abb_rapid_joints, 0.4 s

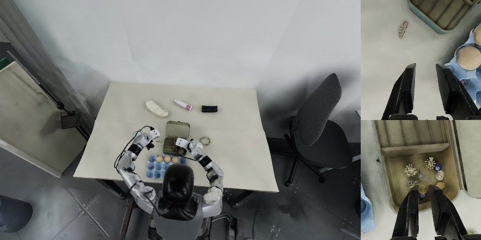R joints -69 -20 44 19 -1 50 50, 377 -1 45, 35 46 -82, 93 -25 25, 13. L joints -87 63 -64 24 -27 54 -65, 355 188 94, 20 -27 -94, -82 -58 0, 26. Camera -145 -5 1119, 56 3 -83, 7 -100 1
T_ROB_R: MoveAbsJ [-68.9,-20.2,43.9,18.7,-0.7,49.6,50.4], vmax, fine, tool0;
T_ROB_R: g_MoveTo 13.0;
T_ROB_L: MoveAbsJ [-87.4,63.3,-63.8,23.9,-26.8,53.7,-64.6], vmax, fine, tool0;
T_ROB_L: g_MoveTo 25.9;

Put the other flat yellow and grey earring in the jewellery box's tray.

T_ROB_R: MoveAbsJ [-68.0,-18.0,44.4,24.8,-1.3,43.6,47.6], vmax, fine, tool0;
T_ROB_R: g_MoveTo 6.7;
